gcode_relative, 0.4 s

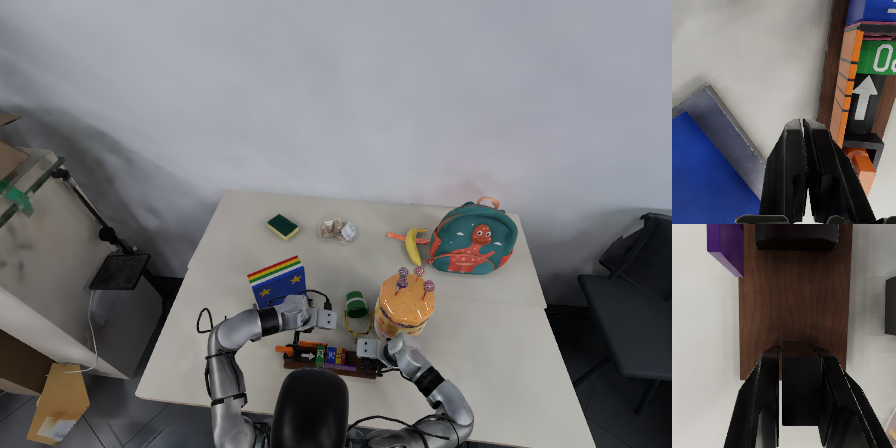R 254 -136 25, 1 42 -91, 100 -3 0, 14. L 311 50 86, 8 -13 -99, -100 -2 -8, 0. Camera -78 -38 1030, 64 3 -77, 8 -100 3

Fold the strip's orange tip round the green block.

T1 G91 G1 X-0.4 Y0.7 Z0.0 A0.3 B0.0 C0.0 S0.0
T2 G91 G1 X0.7 Y12.4 Z-20.1 A-1.9 B3.7 C-8.6 S0.0
